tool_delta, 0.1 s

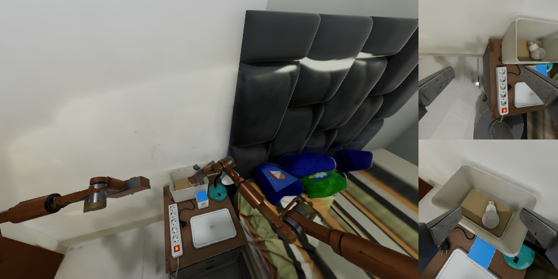R -81 704 536, -44 77 46, 71 -1 70, 72. L -353 649 392, 5 90 43, 96 -17 24, 82. Base. Camera 938, 1 62 78, 100 -1 0

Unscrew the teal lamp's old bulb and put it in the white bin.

R510500467500500500499 L500500500500500500501 B500500500
